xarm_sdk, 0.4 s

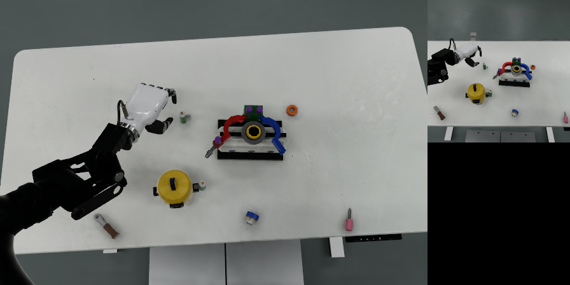R 372 -395 261, 12 80 -59, 98 -18 -5, 27, tips -42 126 188, -45 173 205, -49 122 152, -69 128 142, -89 134 133. L 510 125 101, 19 -56 -81, 90 -23 37, 33, tips 37 95 198, 41 163 211, 44 111 155, 65 115 148, 87 119 142. Camera 158 27 959, 30 0 -95, 0 -100 0
right.set_servo_cartesian([371.6, -394.7, 260.8, -175.2, -54.0, 75.7])
right.set_gripper_position(244)
right.move_thumb(-41.7, 125.6, 187.6)
right.move_index(-44.7, 172.8, 205.0)
right.move_middle(-49.3, 121.8, 151.5)
right.move_ring(-68.9, 128.0, 141.7)
right.move_little(-88.7, 134.4, 132.8)
left.set_servo_cartesian([509.8, 125.0, 101.0, 155.3, 27.3, 64.0])
left.set_gripper_position(276)
left.move_thumb(37.4, 94.5, 198.2)
left.move_index(40.6, 162.9, 210.7)
left.move_middle(43.8, 111.4, 154.9)
left.move_ring(65.5, 115.3, 148.4)
left.move_little(87.0, 118.6, 142.2)

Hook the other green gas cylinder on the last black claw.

right.set_servo_cartesian([371.7, -394.6, 260.9, -175.2, -54.0, 75.7])
right.set_gripper_position(283)
right.move_thumb(-41.6, 126.0, 187.4)
right.move_index(-44.8, 172.3, 205.0)
right.move_middle(-49.2, 121.8, 151.4)
right.move_ring(-68.9, 128.0, 141.6)
right.move_little(-88.7, 134.4, 132.7)
left.set_servo_cartesian([509.9, 130.4, 91.7, 160.8, 42.3, 75.9])
left.set_gripper_position(322)
left.move_thumb(37.4, 94.7, 198.2)
left.move_index(40.6, 162.8, 210.7)
